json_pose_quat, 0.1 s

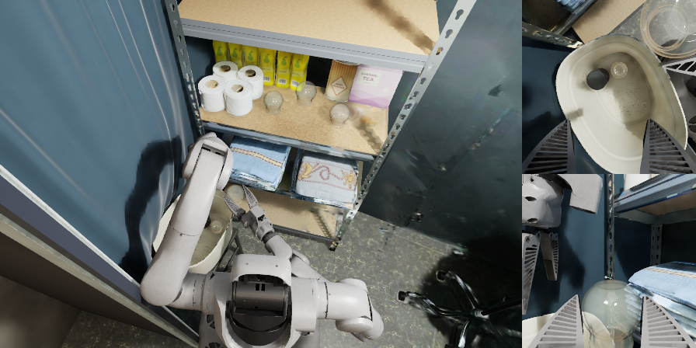R 488 139 393, 78 63 -5, 63 -78 0, 85. L 456 288 394, 0 20 -98, -74 -66 -13, 105. Camera -182 -8 1538, 56 3 -83, 6 -100 1
{"right": {"position": [0.488, 0.139, 0.393], "rotation": [0.230, -0.683, -0.239, -0.651], "gripper": 0.085}, "left": {"position": [0.456, 0.288, 0.394], "rotation": [0.092, -0.910, 0.402, 0.042], "gripper": 0.105}}

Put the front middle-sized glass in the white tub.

{"right": {"position": [0.484, 0.157, 0.380], "rotation": [0.236, -0.677, -0.244, -0.653], "gripper": 0.080}}
